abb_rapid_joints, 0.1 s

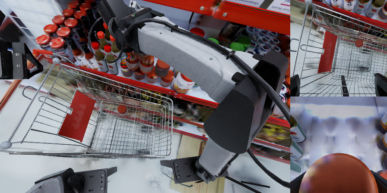R joints 35 112 102 -45 40 41, 462 -43 221, 73 -29 -62, -35 -94 2, 64. L joints 11 76 99 -83 6 12, 276 264 319, 49 -1 -87, -5 -100 -1, 87. Camera 56 6 562, 44 -10 -89, -11 -99 5
T_ROB_R: MoveAbsJ [34.5,112.0,102.2,-45.2,40.4,41.4], vmax, fine, tool0;
T_ROB_R: g_MoveTo 63.7;
T_ROB_L: MoveAbsJ [11.3,76.0,98.5,-83.4,6.3,12.4], vmax, fine, tool0;
T_ROB_L: g_MoveTo 86.9;

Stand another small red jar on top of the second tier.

T_ROB_R: MoveAbsJ [34.2,111.3,101.1,-42.5,38.8,40.2], vmax, fine, tool0;
T_ROB_R: g_MoveTo 40.4;
T_ROB_L: g_MoveTo 86.5;
